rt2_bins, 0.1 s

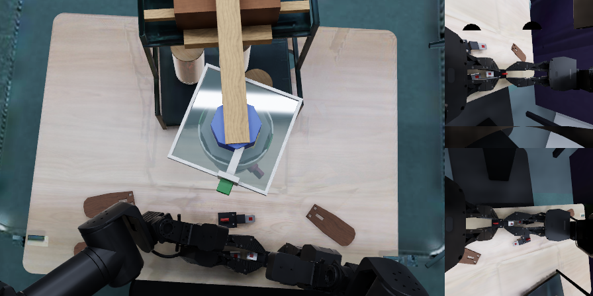R 169 -70 38, 5 37 -93, 99 -13 0, 23. L 178 -18 19, -12 -79 -60, -99 15 0, 20. Camera 167 53 1206, 20 1 -98, 6 -100 0

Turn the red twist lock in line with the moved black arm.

0 128 128 126 128 128 128 208 128 128 128 128 128 128 243
